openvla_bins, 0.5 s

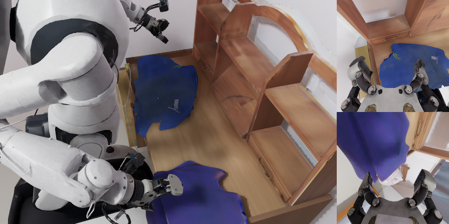R 0 243 751, 71 32 62, 65 -65 -40, 119. L -3 -362 1233, 81 41 43, 2 70 -71, 120. Camera 833, 0 -70 -71

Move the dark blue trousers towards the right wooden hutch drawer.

172 121 141 117 107 153 254 128 128 128 128 128 128 255
